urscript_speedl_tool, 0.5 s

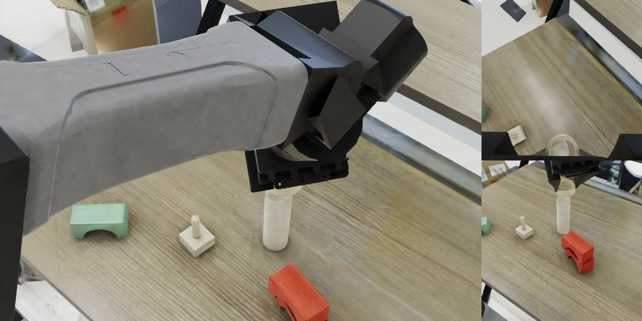R 44 500 402, -11 76 64, 98 -2 20, 36. Camera 621, 0 76 65, 100 0 0

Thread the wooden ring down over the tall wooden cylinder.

speedl(in_tool([-0.002, -0.001, 0.001, 0.00, 0.00, 0.00]), a=5)
rq_move(153)
